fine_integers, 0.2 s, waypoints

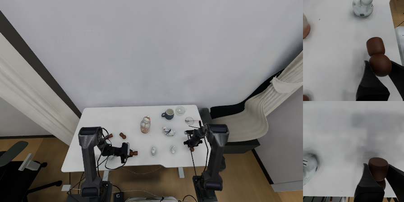R 279 -334 43, -3 0 -100, 4 -100 0, 31. L 235 154 52, 7 -66 -75, -100 -4 -6, 35. Camera -54 11 1057, 63 -3 -78, -5 -100 1
27905,-33413,4320,-31389,-703,484,3127,23524,15389,5204,18358,-18047,7555,3483

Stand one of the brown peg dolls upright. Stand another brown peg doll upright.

27653,-33258,4535,-31374,-753,662,0,23415,15489,5274,18459,-17892,7582,0
